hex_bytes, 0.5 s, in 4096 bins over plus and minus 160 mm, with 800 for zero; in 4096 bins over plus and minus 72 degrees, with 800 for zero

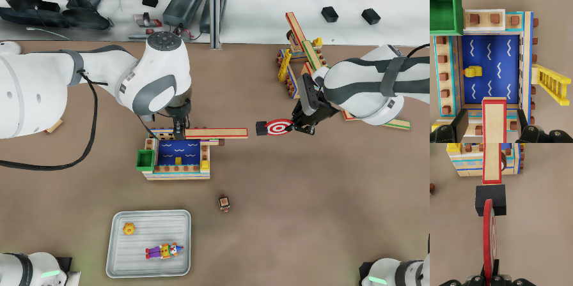R 245 739 435, -48 88 -1, -2 0 100, 5. L -99 733 425, 0 100 0, -2 0 100, 58. Camera 904, 0 89 45, 100 -1 0

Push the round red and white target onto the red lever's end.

800800800800800800FFE7FA8048CC800800800580
